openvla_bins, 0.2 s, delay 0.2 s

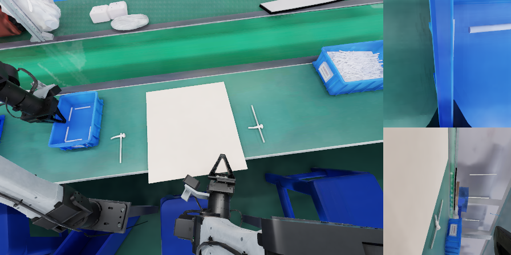R 86 110 505, 14 -83 54, -7 -55 -83, 84. L -464 -26 613, 20 41 89, 97 -19 -13, 4. Camera 556, -5 -41 -91

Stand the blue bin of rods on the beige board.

128 129 130 129 127 128 254 128 128 128 128 128 128 0
